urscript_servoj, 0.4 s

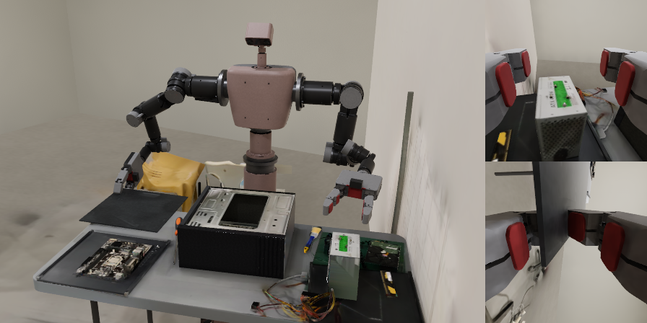R joints -123 34 19 -63 -103 91 82, 254 -622 8, 97 4 -26, 26 1 97, 8. L joints -89 -96 88 -116 -21 34 23, 677 416 241, 98 -17 -10, -17 -98 0, 106. Camera 2072 432 912, -91 -23 -34, -24 97 0
servoj([-2.1491, 0.5902, 0.3325, -1.1006, -1.7895, 1.5862, 1.4370]) # right
rq_move(237) # right
servoj([-1.5568, -1.6792, 1.5325, -2.0209, -0.3684, 0.5931, 0.4096]) # left
rq_move(0) # left

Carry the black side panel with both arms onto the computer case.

servoj([-2.1995, 0.6378, 0.3297, -1.1335, -1.7756, 1.6363, 1.3744]) # right
rq_move(238) # right
